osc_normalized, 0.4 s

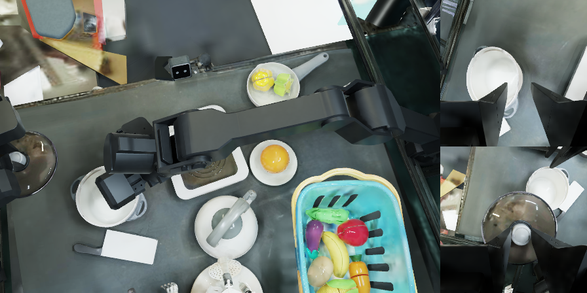R -139 -299 188, -4 22 -98, 97 22 1, 23. L -90 -128 78, -17 -49 -86, -39 83 -40, 32. Camera 119 -29 781, -30 9 -95, 27 96 1

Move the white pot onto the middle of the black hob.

[0.000, 0.000, 0.000, 0.000, 0.000, 0.000, 0.61, -0.015, -0.033, -0.060, 0.000, 0.000, 0.000, 0.25]
